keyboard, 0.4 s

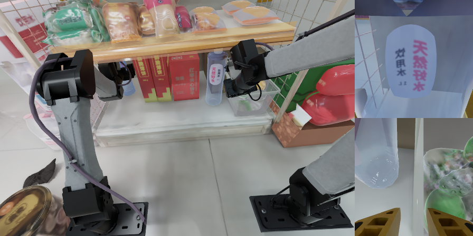R 198 365 506, 6 73 68, 99 -15 8, 24. L -325 323 719, -14 2 99, 99 0 14, 91. Camera 481, -7 70 71, 100 9 0

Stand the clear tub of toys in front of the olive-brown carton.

R> d2 r22 s69 L> f1 w1
